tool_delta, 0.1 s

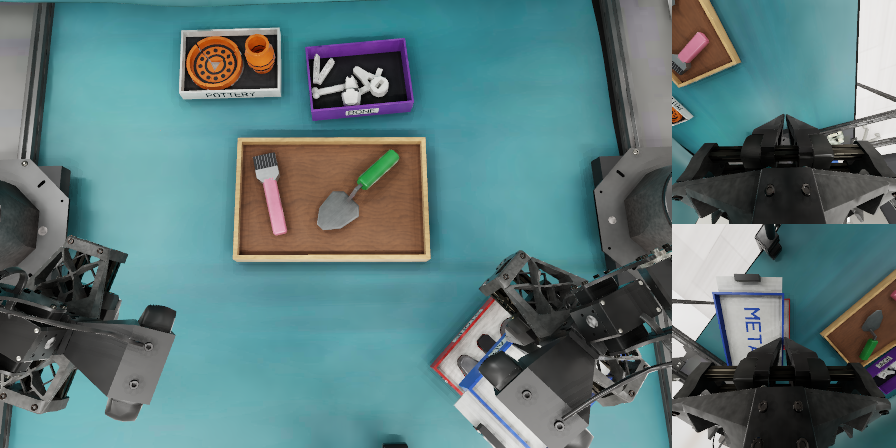R 193 521 -20, -19 96 -21, -71 2 71, 3. L -248 519 -1, 1 100 1, -31 1 -95, 1. Camera 673, 0 98 20, 100 0 0

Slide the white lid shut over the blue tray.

R494498527501499499497 L499501500500500500501
